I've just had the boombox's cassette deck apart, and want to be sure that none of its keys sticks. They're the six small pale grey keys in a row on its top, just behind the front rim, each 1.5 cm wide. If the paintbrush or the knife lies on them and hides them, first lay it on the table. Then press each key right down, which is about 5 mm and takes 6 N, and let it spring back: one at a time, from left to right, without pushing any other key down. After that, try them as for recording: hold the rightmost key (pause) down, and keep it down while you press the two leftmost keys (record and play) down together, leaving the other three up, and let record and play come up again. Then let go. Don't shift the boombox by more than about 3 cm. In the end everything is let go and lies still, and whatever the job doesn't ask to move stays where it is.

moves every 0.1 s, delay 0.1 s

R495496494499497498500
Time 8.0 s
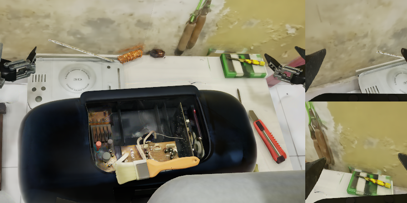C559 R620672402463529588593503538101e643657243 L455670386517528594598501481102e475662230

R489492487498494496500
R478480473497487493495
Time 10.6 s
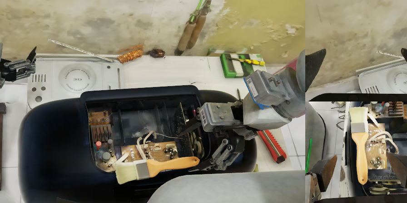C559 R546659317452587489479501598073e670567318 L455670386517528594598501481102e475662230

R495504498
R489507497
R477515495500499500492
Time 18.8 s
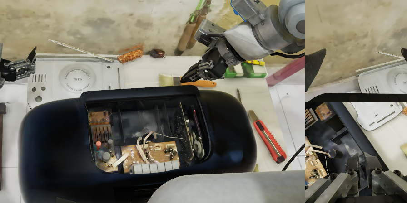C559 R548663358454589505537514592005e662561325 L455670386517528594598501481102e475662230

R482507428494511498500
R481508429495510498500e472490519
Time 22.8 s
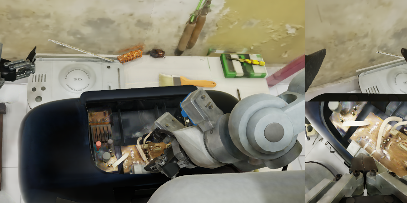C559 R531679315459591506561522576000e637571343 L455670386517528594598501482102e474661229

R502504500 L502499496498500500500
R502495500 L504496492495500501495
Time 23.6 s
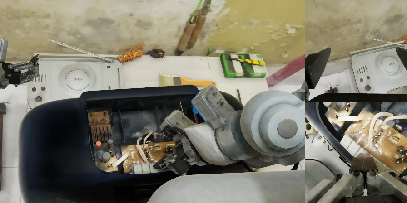C559 R536678315459591506561522576000e643570340 L459665375515549586599498484089e458651222

R501507500e501509501 L519495470483501504492e405396501
R501505500 L519495469482501504489e427402513
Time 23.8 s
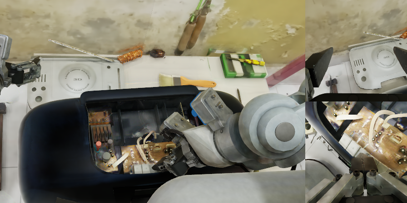C559 R535679315459591506561522576000e643572340 L461663371513558581599498485083e438633221

R501504500 L519494470483501504493e449416521
R502496500 L516491472485501504490
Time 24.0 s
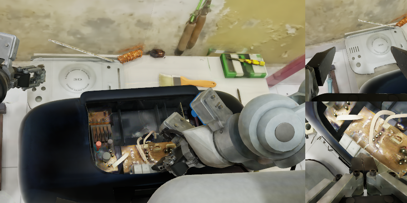C559 R535679315459591506560522577000e643573340 L465662365512568573599498486077e425615224

R502487500 L516491473486501503493
R509490502 L516493475486500503489e482447526
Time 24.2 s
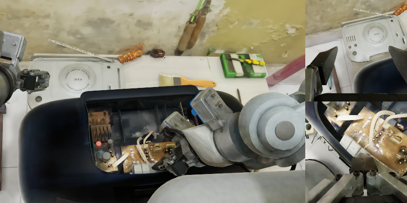C559 R536678315459591506561522576000e644572340 L468660359511575565599498486071e418601229

R515498504 L517495475486500503492e486453528
R512508502 L518496476487501502489
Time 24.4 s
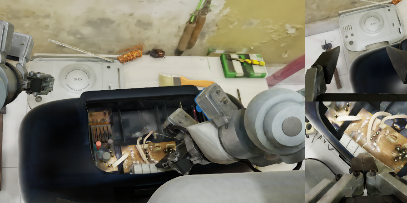C559 R538676316459591506561522576000e646570338 L471659354509582557599498487065e415591234

R505513500 L519497476488501502492
R501510499e501512501 L521500476489501502488
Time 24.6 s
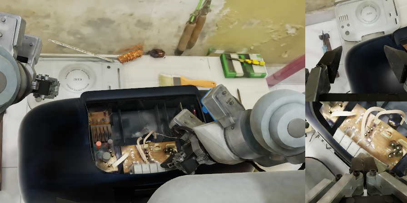C559 R540678316459591506561522576000e648571337 L474659349507587549599498488059e414585240

R501507500e501510501 L524501477489501502492
R501504500 L525503478490500502488
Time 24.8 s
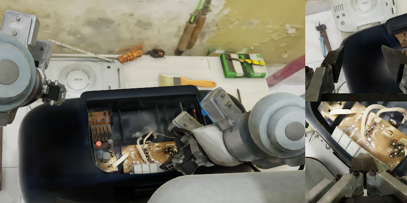C559 R539679316459591506561522576000e648573337 L479659344507591542599498488052e413581245

R501504500 L525504479491501502491
R502496500 L527507478491501502487
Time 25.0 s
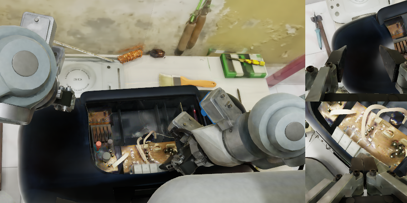C559 R539679316459591506560522577000e649573337 L484659339505593536599499488045e413577253

R502487500 L527508478492501502491
R509491503 L528509477492501502488
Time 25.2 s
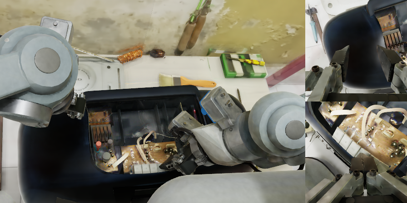C559 R540678316459591506561522576000e649572337 L489661336504595530599499488038e414572261

R515498505 L528510477491500501492e514468549
R512507502 L528510478492501501488e518469550
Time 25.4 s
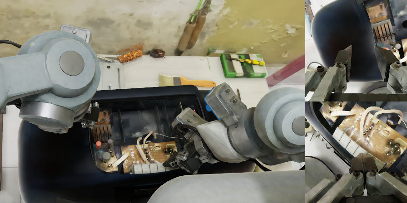C559 R542676317459591506561522576000e652571335 L495662331504597525599499489031e416567270

R504512500 L525509480493501502491
R501511499e500512501 L526509480493500502487
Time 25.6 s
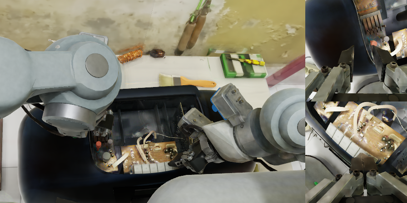C559 R544677317459591506561522576000e654572333 L501664327504598520599499489024e420561280

R501507500e501509500 L526509482494500502491
R501504500 L525509484495501502494
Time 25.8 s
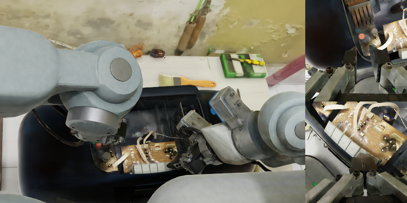C559 R543679317459591506561522576000e654573334 L507666323503599516599499490017e425557289

R502504500 L525509486495501501500
R502496500 L524508488496501501500e516522536
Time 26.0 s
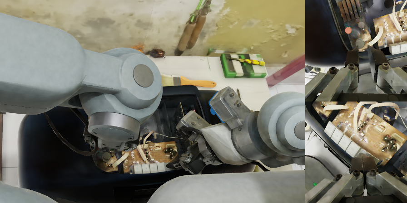C559 R543679317459591506561522576000e654574334 L512667321502599513599499489013e429557297

R502487500 L524508489497500501500e512539533
R509491503 L526508489
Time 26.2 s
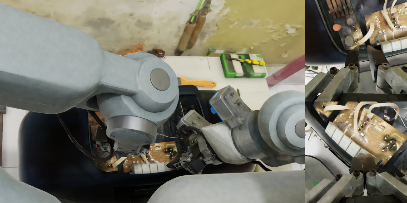C559 R543678317459591506561522576000e655573333 L517669319501599512599500489013e433561304

R515498506 L525507491
R512508503 L519506492
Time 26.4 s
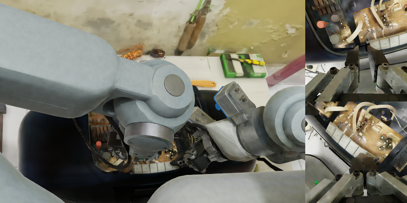C559 R546676318459591506561522576000e657572331 L522670317502599511599499489013e436567310

R504512500 L515505493
R500511499 L509504495
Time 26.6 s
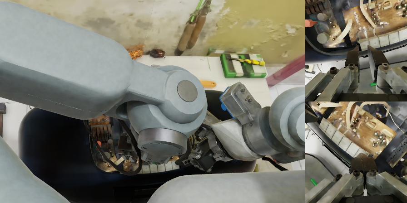C559 R547678318459591506561522576000e659572329 L526671316502599511599499489013e440569314

R501508500 L505503496
R501505500 L501502496
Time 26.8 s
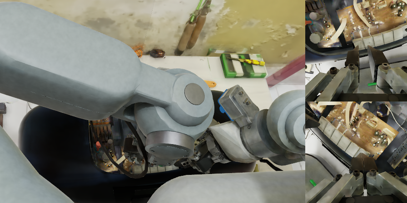C559 R547679318459591506561522576000e659573330 L528672316502599511599499489013e442570316

R502504500 L499501496
R502504500 L499501497
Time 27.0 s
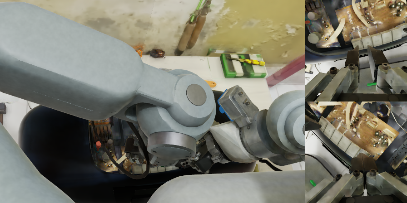C559 R547679318459591506560522577000e659573330 L528672316502599511599499489013e442571317

R502504500 L499501497
R502504500 L498501497
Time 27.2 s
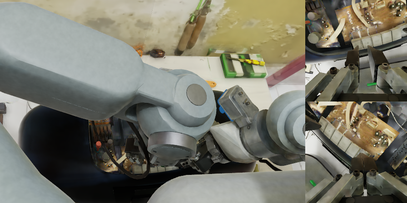C559 R547679318459591506560522577000e659573330 L528672316502599511599499489013e442571317

R502504500 L498502496
R502504500 L499501497
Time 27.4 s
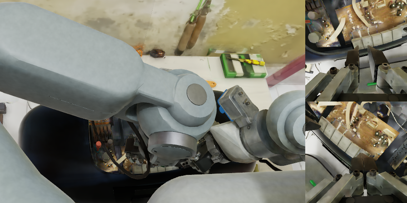C559 R547679318459591506560522577000e659573330 L528672316502599510599499489013e442571317

R502504500 L499501498
R502504500
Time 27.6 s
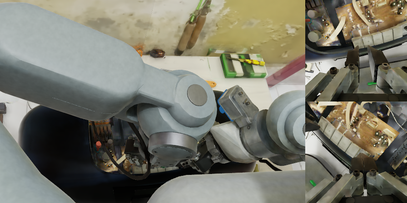C559 R547679318459591506560522577000e659573330 L528672315502599510599499489013e442571317

R502504500
R502497500
R502489500 L500501500
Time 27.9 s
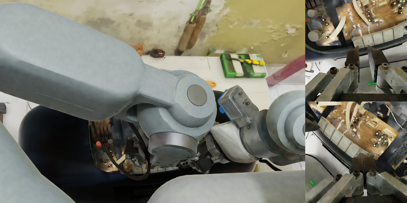C559 R547679318459591506561522576000e659573330 L528672315501600510599500489013e442571317

R502491500 L501503500
R501496500 L501504500
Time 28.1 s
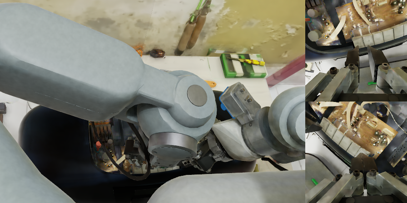C559 R547676318459591506561522576000e660572329 L528672315501600510599500489013e443571317

R500505500 L501506500
R500512501 L501507501
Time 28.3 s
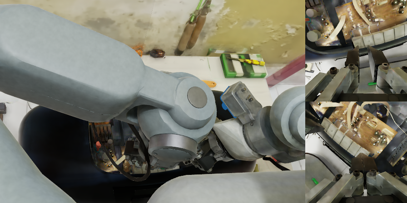C559 R547677318459591506561522576000e660572329 L528673315501600510599500489013e443572318

R500512500 L501506500
R501507500 L501505500
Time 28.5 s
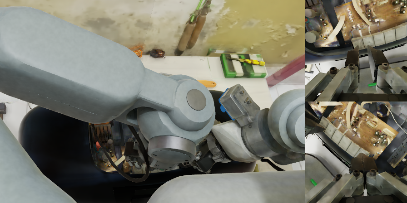C559 R547678318459591506561522576000e659573330 L528674315501600510599500489013e443572318

R501505500 L501503500e500508501
R502504500 L501502501e500508501
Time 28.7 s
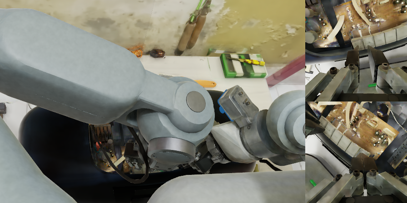C559 R547679318459591506561522576000e659573330 L528675315501600510599500489013e443573318

R502504500 L501507501
R502504500 L501512502
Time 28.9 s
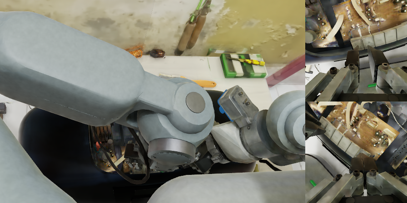C559 R547679318459591506560522577000e659573330 L528676315501599510599500489013e443575318

R502504500 L500510499
R502504500 L500507499
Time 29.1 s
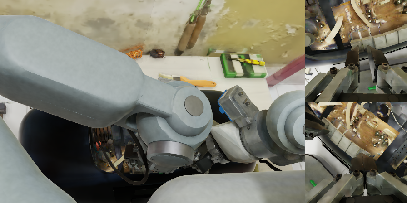C559 R547679318459591506560522577000e659573330 L528678315501599510599500489013e443576319

R502504500 L500505499
R502504500 L499503499
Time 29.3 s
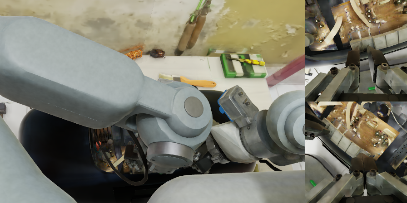C559 R547679318459591506560522577000e659573330 L529678315502599511599500488012e443576319

R502504500 L499503499
R502504500 L499502499
R502504500 L499502499
R502504500 L499502499
R502504500 L499502499
R502504500 L499502499
R502504500 L499502499
R502504500 L499502499
R502504500 L499498499
R502504500 L499494499
R502504500 L494484502500500500505
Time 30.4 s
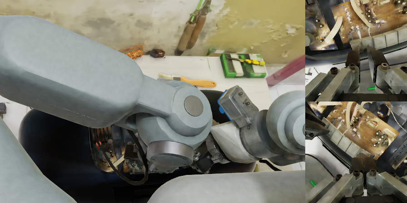C559 R547679318459591506560522577000e659573330 L529677315502599510599500489012e443576318

R502504500 L489477504500500500505
R502504500 L480476513501500500524
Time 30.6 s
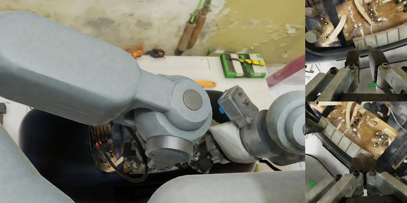C559 R547679318459591506560522577000e659573330 L527674315501600509599500489015e441574316

R502504500 L471478518502500500521
R502498500500500499514 L468482519503499499534
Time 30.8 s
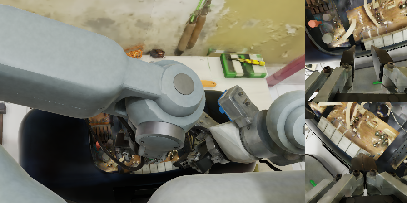C559 R547679318459591506560522577000e659573330 L522669318501600510599500488028e435572310

R502492500500500499508 L470486516504499499524
R506483502500500499522 L471489516506500499535
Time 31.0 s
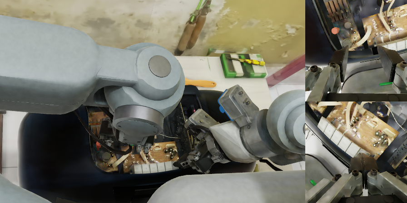C559 R547678318459591506561522576004e659572330 L515666322501599512599500489048e428573300

R509476506500500500517 L473491515507500499524
R513476510501500501536 L475492512507499499533e484492460
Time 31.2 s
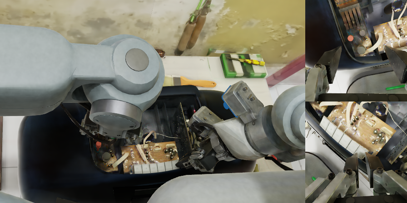C559 R549675318460591505561522576016e662570327 L509664326502599517599500489068e423573292

R518481513501500500527 L476492511506500499522e487491461
R520484514500500500540e524484471 L482494508504500500519
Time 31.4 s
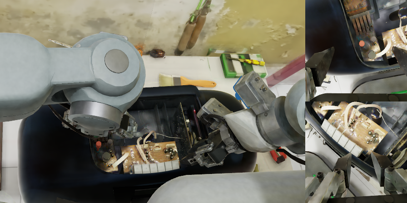C559 R552670320460591506560522577037e666567322 L504662328503598521599500489087e419572284

R521485514500501500528e523484470 L489496505503499500509
R522486516501501500538 L496498502501500500505
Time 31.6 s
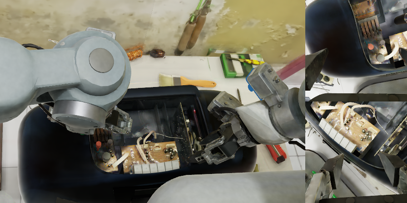C559 R557666322460591505560522577067e673564314 L500661330502597524599500489100e417571278

R521486515501501500526
R515490512501501500524
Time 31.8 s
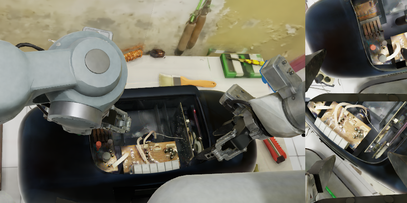C559 R561664324459591505560522577083e676563309 L500661330502597524599500489101e417572277

R509493509501501500512e504486488 Le501492499
R505497504500500500507e499485495 Le501492499
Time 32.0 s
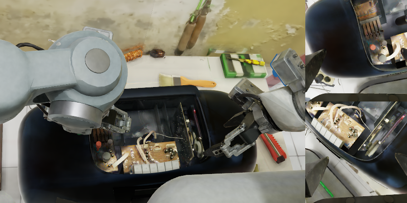C559 R563662326459591506560522577097e678563305 L500661330502597524599500489101e417571277

R503499504
R501501502
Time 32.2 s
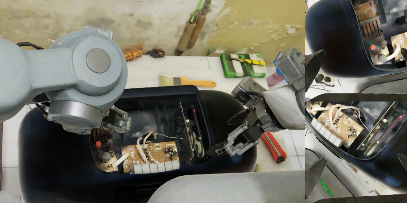C559 R564661326459591506560522577100e678560304 L500661330502597524599500489101e417570278

hold
hold
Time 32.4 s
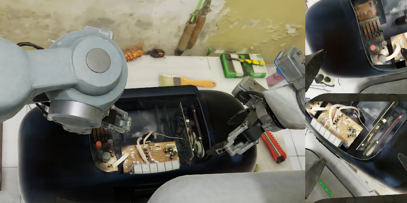C559 R564661327459591506560522577101e678560304 L500661330502597524599500489101e417570278

hold
hold
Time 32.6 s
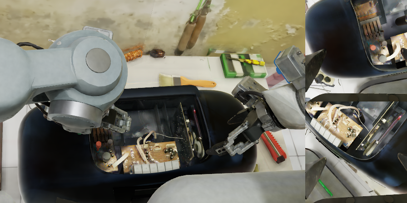C559 R564661327459591506560522577101e678560304 L500661330502597524599500489101e417570278

hold
hold
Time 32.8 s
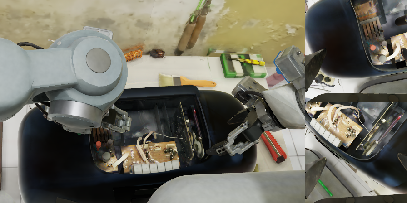C559 R564661327459591506560522577101e678560304 L500661330502597524599500489101e417570278

hold
hold
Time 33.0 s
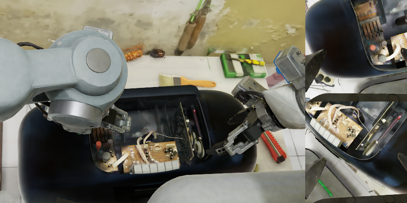C559 R564661327459591506560522577101e678560304 L500661330502597524599500489101e417570278

hold
hold
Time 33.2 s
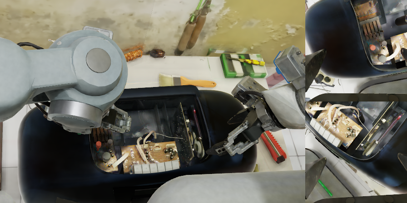C559 R564661327459591506560522577101e678560304 L500661330502597524599500489101e417570278

hold
hold
